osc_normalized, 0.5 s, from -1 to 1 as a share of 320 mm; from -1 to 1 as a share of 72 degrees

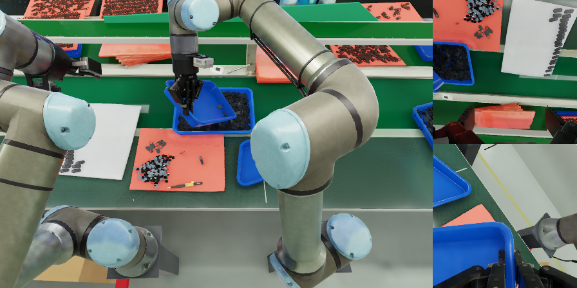R 370 117 274, -60 2 -80, -64 60 49, 13. L 367 371 436, 49 0 -87, -2 100 -2, 87. Camera -109 39 943, 47 -1 -88, -3 -100 0

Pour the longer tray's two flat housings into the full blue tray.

[0.079, -0.127, 0.100, 0.183, 0.044, -0.079, 0.99, 0.000, 0.000, 0.000, 0.000, 0.000, 0.000, -0.99]
